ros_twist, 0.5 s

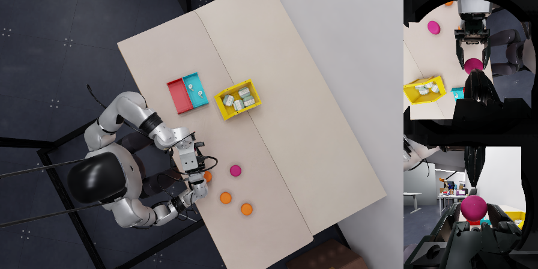R 256 -26 154, 15 95 27, 99 -16 3, 49. L 254 -23 201, -2 -23 -97, -98 17 -2, 0. Camera 290 -60 1077, 3 8 -100, 92 -40 0

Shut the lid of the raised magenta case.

right_twist: {linear: {x: 0.000, y: -0.001, z: 0.000}, angular: {x: 0.00, y: 0.00, z: 0.00}}
right_gripper: {position: 0.006}
left_twist: {linear: {x: 0.000, y: -0.001, z: -0.001}, angular: {x: 0.00, y: 0.00, z: 0.00}}
left_gripper: {position: 0.000}
